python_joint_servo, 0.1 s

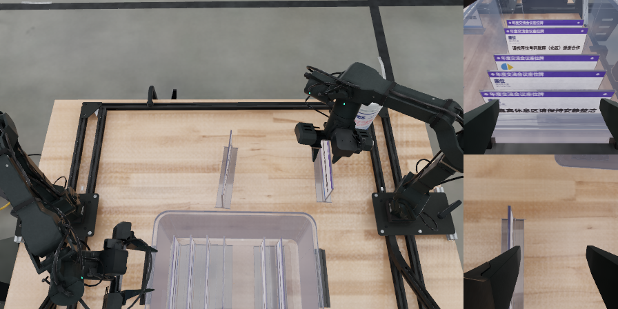R joints -38 89 75 -83 -26 -132, 96 -226 184, -40 16 -90, 3 99 17, 50. L joints -58 68 39 -16 -47 -37, -180 195 188, 0 -87 -49, -100 0 0, 79. Camera -312 16 1037, 44 0 -90, -1 -100 0
right.servo_j([-0.666, 1.558, 1.302, -1.448, -0.448, -2.303])
right.gripper.move(0.050)
left.servo_j([-1.009, 1.187, 0.678, -0.283, -0.826, -0.643])
left.gripper.move(0.079)

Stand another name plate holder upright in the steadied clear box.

right.servo_j([-0.764, 1.599, 1.286, -1.445, -0.417, -2.419])
left.servo_j([-1.000, 1.199, 0.695, -0.326, -0.802, -0.644])
left.gripper.move(0.080)
